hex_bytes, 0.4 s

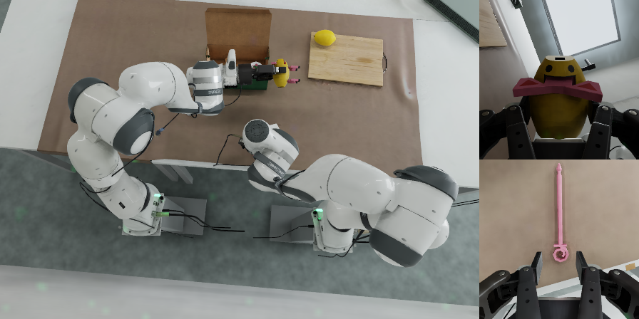R 78 1132 344, 6 99 14, 92 0 -38, 46. L 167 962 591, 100 -4 5, -3 -95 -32, 59. Camera 1182, 1 97 26, 100 -1 0

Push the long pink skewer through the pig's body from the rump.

7DF8058C58008008007C17EB7A07C081A8BB55DC73
